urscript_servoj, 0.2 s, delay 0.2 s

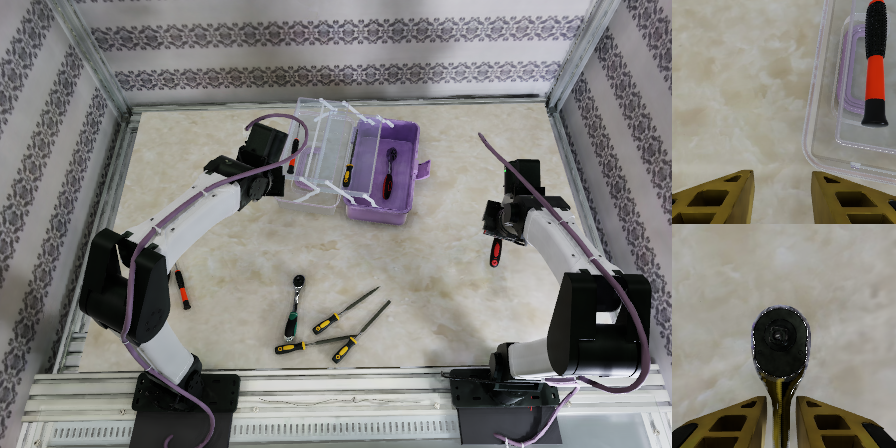R joints -2 80 48 -33 5 14, 314 -338 89, 41 -12 -90, -31 -95 -1, 14. L joints -24 96 74 -34 -20 -19, 405 165 159, 62 8 -78, -1 -99 -11, 26. Camera -170 2 965, 49 1 -87, -1 -100 -2
servoj([-0.0356, 1.3970, 0.8440, -0.5827, 0.0941, 0.2405]) # right
rq_move(217) # right
servoj([-0.4236, 1.6768, 1.2860, -0.5928, -0.3517, -0.3246]) # left
rq_move(184) # left

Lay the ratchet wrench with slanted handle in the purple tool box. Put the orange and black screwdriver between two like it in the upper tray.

servoj([0.0954, 1.5591, 1.1285, -0.7586, 0.0369, 0.3843]) # right
rq_move(255) # right
servoj([-0.3600, 1.4463, 1.0217, -0.6204, -0.3278, -0.4131]) # left
rq_move(182) # left
